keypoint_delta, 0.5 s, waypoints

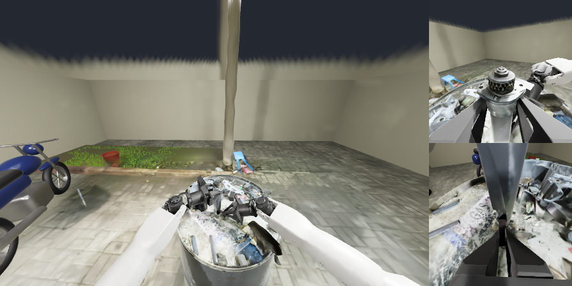R 62 571 474, -81 51 28, 33 1 94, 11. L 20 433 491, 89 -2 45, 45 2 -89, 47. Base. Camera 608, 0 34 94, 100 0 0

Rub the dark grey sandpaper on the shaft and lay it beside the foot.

R501470501505500511498500490 L502500498481501539522503458 B500500500
